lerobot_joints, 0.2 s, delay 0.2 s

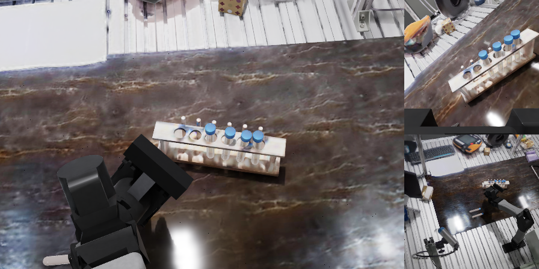R joints 17 102 69 -6 38 52, 475 67 109, 76 -41 -50, -61 -70 -36, 33. Camera 149 6 805, 50 -5 -86, -9 -100 0
{"j1.pos": 17.5, "j2.pos": 102.5, "j3.pos": 68.9, "j4.pos": -5.9, "j5.pos": 38.4, "j6.pos": 51.7, "grip.pos": 45}

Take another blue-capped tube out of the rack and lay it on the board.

{"j1.pos": 17.0, "j2.pos": 110.2, "j3.pos": 68.6, "j4.pos": 15.7, "j5.pos": 55.2, "j6.pos": 29.9, "grip.pos": 45}
